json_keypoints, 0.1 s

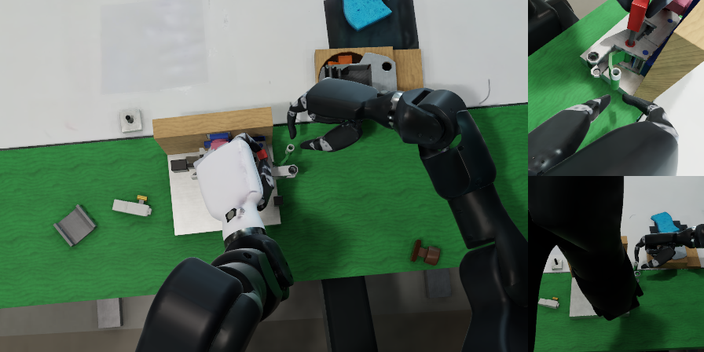R 504 -42 93, -44 54 -72, 73 68 6, 14, tips 7 100 170, 8 134 185, -6 94 121, -25 98 124, -43 98 120. L 473 17 159, 29 -43 -85, 91 41 11, 12, tips 5 121 161, 5 159 167, 14 113 108, 34 116 106, 51 119 104. Camera 306 23 1218, 13 -1 -99, -5 -100 0
{"right": {"points": [556.2, -106.3, 179.1, 491.2, -53.1, 91.6, 516.5, -29.9, 93.8], "thumb": [6.5, 100.2, 170.3], "index": [8.4, 134.2, 184.8], "middle": [-6.4, 94.3, 120.6], "ring": [-24.6, 97.7, 123.7], "little": [-42.9, 98.4, 120.0]}, "left": {"points": [438.2, 68.7, 261.1, 487.8, 23.7, 160.3, 458.9, 10.7, 156.9], "thumb": [4.5, 120.7, 161.3], "index": [5.2, 158.5, 166.6], "middle": [13.9, 112.7, 108.3], "ring": [34.5, 115.7, 106.2], "little": [51.2, 119.4, 104.3]}}

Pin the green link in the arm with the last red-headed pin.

{"right": {"points": [556.9, -108.0, 183.3, 489.7, -57.0, 95.5, 519.7, -29.2, 98.3], "thumb": [6.5, 100.5, 170.2], "index": [8.4, 133.4, 184.5], "little": [-42.9, 98.4, 119.9]}, "left": {"points": [438.3, 68.9, 261.0, 482.5, 21.2, 159.6, 464.4, 13.1, 157.5], "thumb": [4.5, 119.9, 161.6], "index": [5.2, 158.0, 166.5]}}
